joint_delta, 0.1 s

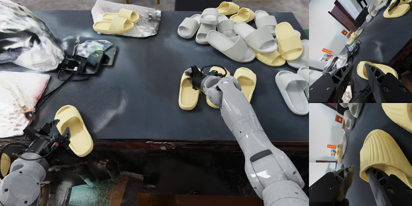R joints -49 -60 69 -53 116 17 -27, 703 -329 68, 85 13 -50, -46 -27 -85, 30. L joints 86 -55 -89 -122 23 31 -45, 513 199 191, 86 -31 -41, -52 -50 -69, 30. Camera 107 11 771, 57 -17 -81, -29 -96 0

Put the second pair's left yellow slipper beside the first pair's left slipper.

R449533522406528486458499 L502503490504494491498501
